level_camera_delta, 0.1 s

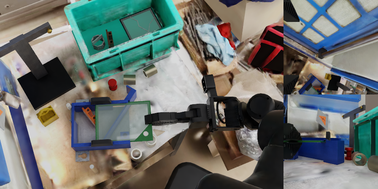R 22 974 281, -100 0 -8, 0 100 1, 4. L -174 492 -144, -45 82 36, 62 -1 79, 108. Camera 1032, 0 94 35, 100 0 0

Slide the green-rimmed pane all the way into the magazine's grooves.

R481499498500500501497
